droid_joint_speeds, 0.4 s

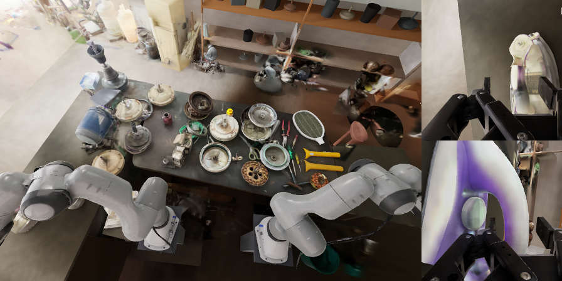R joints -54 50 -30 -88 90 103 -35, 346 -963 103, 85 5 -52, 52 -2 85, 53. L joints 78 42 46 -85 -74 92 -12, -82 1008 220, 68 21 -70, -26 -82 -51, 60. Camera -139 45 1180, 50 3 -87, 9 -100 2

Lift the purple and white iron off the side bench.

[0.00, 0.00, 0.00, -0.01, 0.00, 0.00, -0.01, 0.89, 0.00, 0.00, 0.00, 0.00, 0.00, 0.00, 0.00, 0.31]
